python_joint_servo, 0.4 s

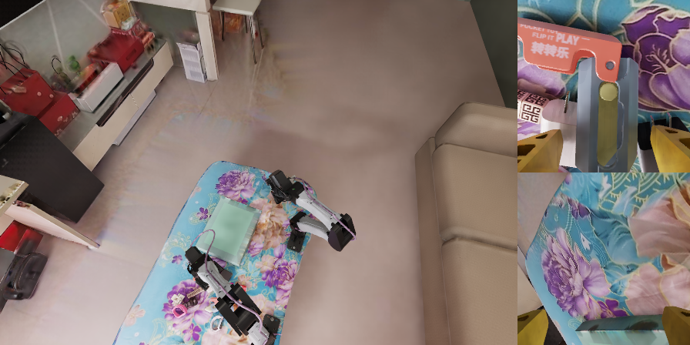R joints -27 44 36 -46 7 98, 187 -367 132, 46 -37 -80, -65 48 -59, 73. L joints -25 108 74 -56 0 -8, 308 106 41, 1 0 -100, -29 -96 0, 60. Camera 32 241 1269, 19 -50 -84, -94 -35 0
right.servo_j([-0.469, 0.766, 0.621, -0.800, 0.125, 1.703])
right.gripper.move(0.073)
left.servo_j([-0.441, 1.887, 1.295, -0.971, -0.003, -0.140])
left.gripper.move(0.060)

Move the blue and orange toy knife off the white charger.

right.gripper.move(0.074)
left.servo_j([-0.440, 1.892, 1.288, -0.978, -0.002, -0.137])
left.gripper.move(0.054)
